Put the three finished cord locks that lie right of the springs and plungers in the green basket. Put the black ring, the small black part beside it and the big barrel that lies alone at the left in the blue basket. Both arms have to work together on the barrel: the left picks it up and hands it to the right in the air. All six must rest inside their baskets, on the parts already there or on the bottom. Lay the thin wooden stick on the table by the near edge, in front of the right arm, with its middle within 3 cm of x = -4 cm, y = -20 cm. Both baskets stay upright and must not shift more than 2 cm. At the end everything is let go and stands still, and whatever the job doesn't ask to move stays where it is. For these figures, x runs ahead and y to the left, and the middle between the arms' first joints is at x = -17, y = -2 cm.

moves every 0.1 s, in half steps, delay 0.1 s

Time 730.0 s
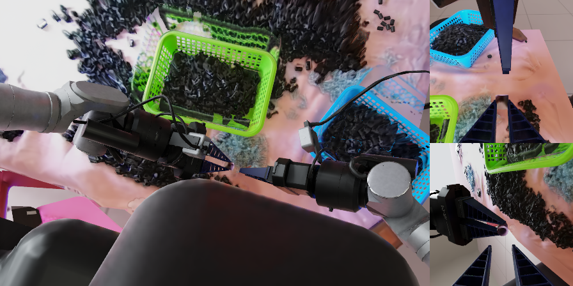C581 R516717270417550525548586485028e597641208 L510721272585545474471500404015e411635282

R504500505
R503500503
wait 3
R488510508
R475520514
R466522512
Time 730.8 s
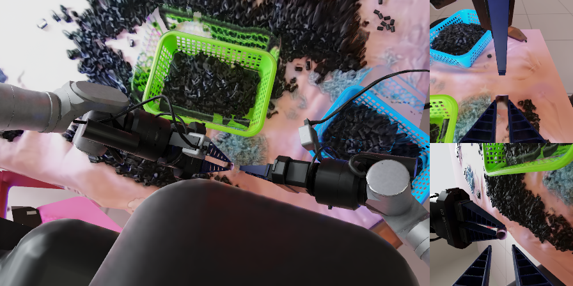C581 R515718272417550525548586485028e596642209 L510721272585545474471500404015e411635282

R470522511
R477516507
R482512503
R488510501
R492506500
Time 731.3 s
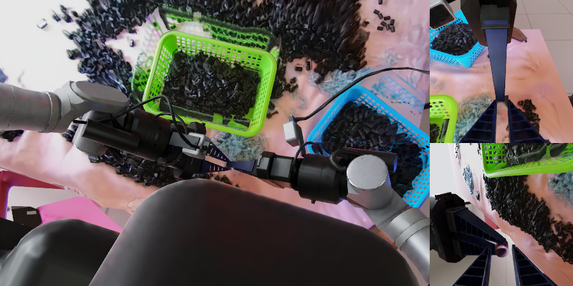C581 R509722274417550525548586485028e591645212 L510721272585545474471500404015e411635282

R498504499500500500472
R498502499500500500472
R498502499500500500485
R498502499500500500485
R498500499500500500485
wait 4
L500498500500500500515
L500498500500500500515
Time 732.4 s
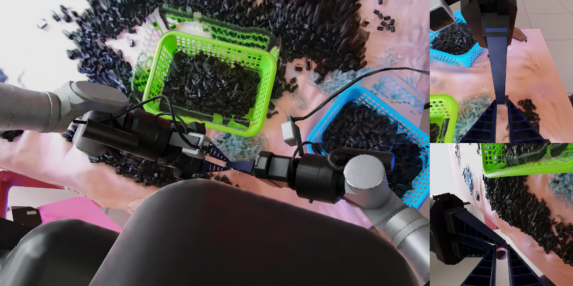C581 R508722274418550526548586485016e591646212 L510722272585545474471500404016e411634282

L500500500500500500511
hold
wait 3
R530500495502496493490 L479488508
R559500489504492486490 L456478515
R599504488511484472490 L440468517500500500508
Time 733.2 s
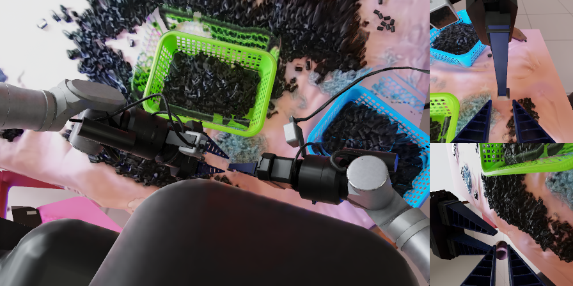C581 R512722273419553524551585486016e593644212 L507720274585545474471500404029e409632282

R618506489514478463490 L438464516500500500508
R628510490515476458490 L435464519500500500508
R625514487515476458490 L436462517500502500505
R628516488514476461490e527460486 L448470515500502500506
R628518488514476461490e522468483 L460476512
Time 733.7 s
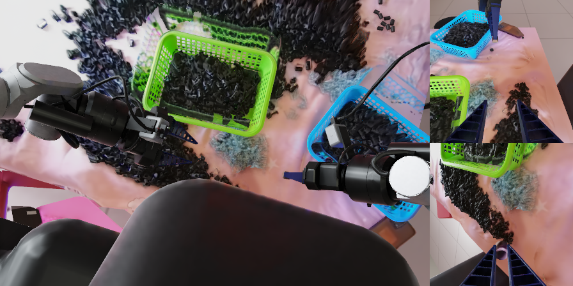C581 R544726269437576517578562508016e604630211 L490711279585546474471500404041e399622282

R629520492514478461490 L478488504
R630524487515478458490 L494496500
R629526492515478458490 L503498497
R626526488514476461490
R626530490514478461490
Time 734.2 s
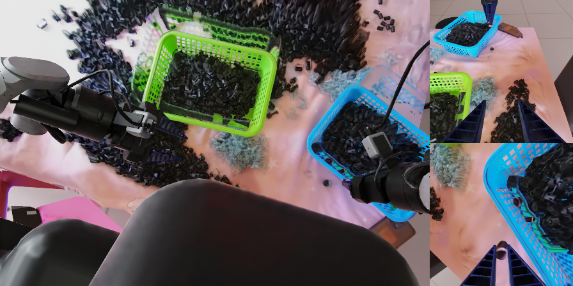C581 R578733265466592518591527533016e609622207 L486709280585546474471500404044e396619281

R630536489513480459490
R617544487508484471490e494518485
R607548488505490482490e485534492
R576546495502500493490
R546542499
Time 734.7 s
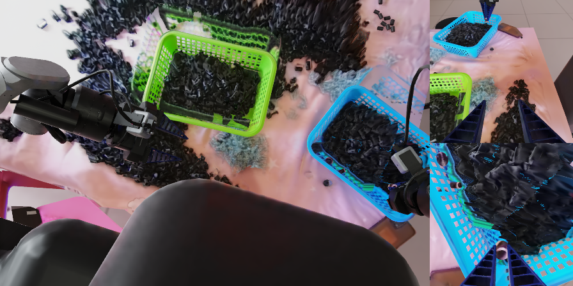C581 R607743263487597523588501548016e608624205 L486709280585545474471500404044e396619281

R520528505500502500514
R509514504501502498510
R504504507502500499507
R501502504
hold
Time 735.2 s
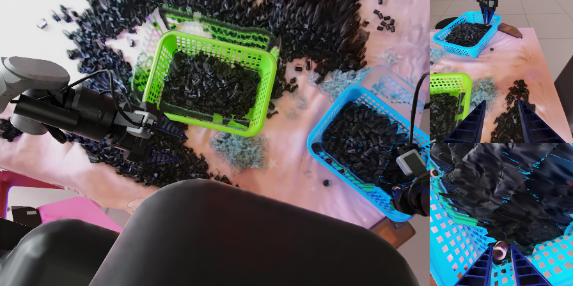C581 R611749262488597523588500547025e605629207 L486709280585545474471500404044e396619281

R501498504
hold
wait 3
R500474500
R501450498
R504422493499500498509
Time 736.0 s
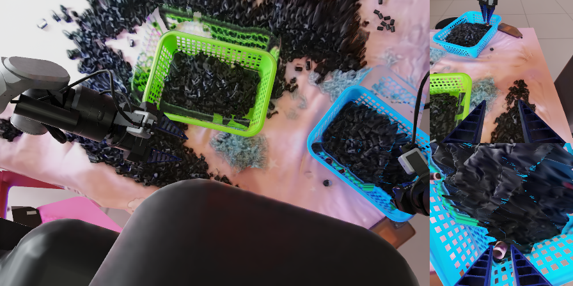C581 R611745263488597523589500546025e607626206 L486709280585545474471500404044e396619281

R501408489500500500509
R500416492500496500516
R498428492500498500512
R495462497500500500507
R498490499
